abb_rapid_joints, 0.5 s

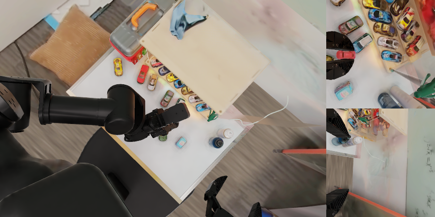R joints 58 -14 -2 -143 -9 25 -2, 269 -227 257, 81 11 -58, 15 -99 2, 105. L joints 5 23 -43 -103 44 46 39, 269 52 48, 41 -15 -90, -33 -94 0, 18. Camera 208 26 1097, 6 7 -100, 74 -67 -1
T_ROB_R: MoveAbsJ [58.3,-14.1,-2.4,-143.1,-8.9,24.7,-1.7], vmax, fine, tool0;
T_ROB_R: g_MoveTo 105.2;
T_ROB_L: MoveAbsJ [4.5,23.3,-43.1,-102.7,44.4,46.2,38.6], vmax, fine, tool0;
T_ROB_L: g_MoveTo 17.9;

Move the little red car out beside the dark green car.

T_ROB_L: MoveAbsJ [9.4,37.0,-47.9,-111.4,40.4,43.1,30.8], vmax, fine, tool0;
T_ROB_L: g_MoveTo 3.8;
